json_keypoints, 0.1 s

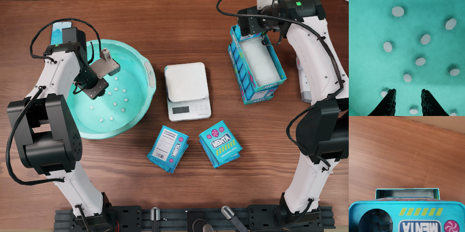R 535 -173 191, 55 16 -82, 28 -96 0, 79. L 385 290 51, 6 -7 -100, -71 -71 0, 22. Camera 25 43 903, 30 1 -95, -1 -100 -2
{"right": {"points": [468.9, -192.5, 289.6, 520.8, -125.5, 191.1, 548.8, -220.7, 191.2]}, "left": {"points": [377.0, 298.4, 170.1, 369.6, 275.1, 50.7, 399.5, 304.9, 50.5]}}

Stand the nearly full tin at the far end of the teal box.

{"right": {"points": [473.7, -190.7, 285.4, 532.3, -144.4, 187.2, 548.1, -199.9, 187.4]}, "left": {"points": [377.0, 298.3, 170.0, 369.5, 275.2, 50.6, 399.4, 305.0, 50.4]}}
